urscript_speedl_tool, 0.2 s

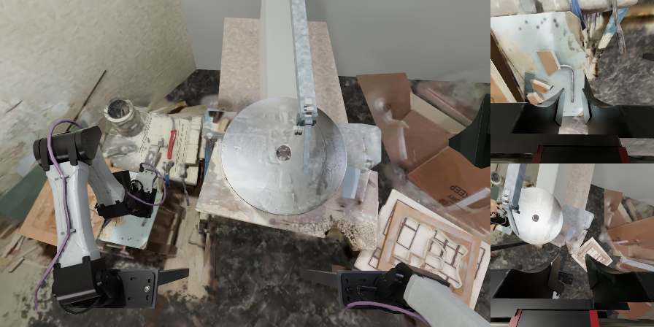R 360 415 183, -16 75 64, 97 0 25, 54. L -340 1047 177, 9 95 30, 96 -1 -27, 35. Camera 1135, 1 95 31, 100 -1 0

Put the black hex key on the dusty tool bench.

speedl(in_tool([0.000, 0.000, 0.000, 0.00, 0.00, 0.00]), a=5) # right
rq_move(98) # right
speedl(in_tool([-0.010, -0.003, 0.030, 0.00, 0.00, 0.00]), a=5) # left
rq_move(153) # left
